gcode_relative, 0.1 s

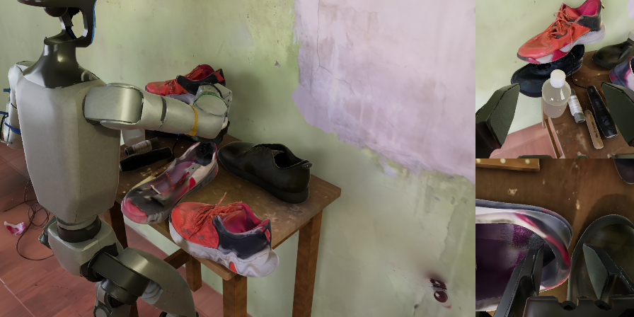R 334 -49 80, 9 27 -96, 99 6 11, 41. L 230 269 211, 87 -40 -29, -40 -91 7, 82. Camera -494 -844 785, 64 54 -54, 65 -76 0

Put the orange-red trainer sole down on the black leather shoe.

T1 G91 G1 X-0.1 Y0.0 Z2.6 A0.0 B0.0 C0.0 S42.2
